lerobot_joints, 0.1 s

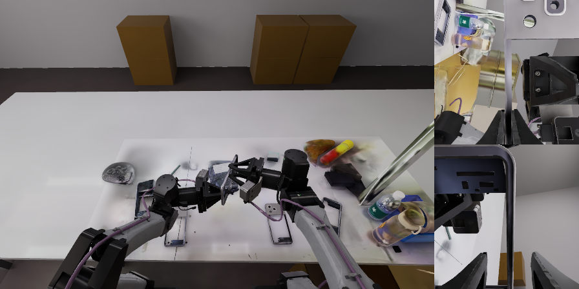R joints 4 64 49 0 -65 -92, 285 -57 331, 34 93 -11, 22 3 97, 35. L joints -21 80 31 52 64 -106, 251 -31 260, 8 -100 2, 22 4 97, 5. Camera -88 -1 843, 69 -1 -72, -2 -100 0
{"right_j1.pos": 3.9, "right_j2.pos": 64.2, "right_j3.pos": 48.9, "right_j4.pos": 0.1, "right_j5.pos": -65.1, "right_j6.pos": -92.4, "right_grip.pos": 39, "left_j1.pos": -21.4, "left_j2.pos": 80.3, "left_j3.pos": 31.2, "left_j4.pos": 52.5, "left_j5.pos": 64.0, "left_j6.pos": -106.0, "left_grip.pos": 5}

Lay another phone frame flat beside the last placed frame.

{"right_j1.pos": -2.9, "right_j2.pos": 61.9, "right_j3.pos": 49.5, "right_j4.pos": -9.2, "right_j5.pos": -70.0, "right_j6.pos": -96.3, "right_grip.pos": 40, "left_j1.pos": -20.1, "left_j2.pos": 80.7, "left_j3.pos": 31.0, "left_j4.pos": 53.0, "left_j5.pos": 65.3, "left_j6.pos": -106.1, "left_grip.pos": 0}
